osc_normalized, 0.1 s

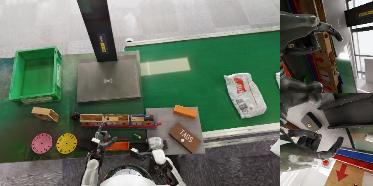R 308 -92 29, 0 0 -100, 99 16 0, 76, tips 23 97 127, 22 186 121, 2 108 56, -15 114 66, -36 110 60. L 369 125 183, 38 -92 11, -91 -39 -12, 92, tips 24 -93 133, 22 -200 119, 2 -109 60, -15 -115 69, -37 -114 64. Camera 73 -34 1300, 43 -1 -90, -3 -100 -1

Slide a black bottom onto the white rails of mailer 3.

[0.002, -0.001, -0.014, 0.000, 0.000, 0.000, -0.62, 0.000, 0.000, 0.000, 0.000, 0.000, 0.000, 0.000, 0.000, 0.000, 0.000, 0.000, 0.000, 0.000, 0.000, 0.000, 0.000, 0.000, 0.000, 0.000, 0.000, 0.000, -1.00, 0.000, 0.000, 0.000, 0.000, 0.000, 0.000, 0.000, 0.000, 0.000, 0.000, 0.000, 0.000, 0.000, 0.000, 0.000]
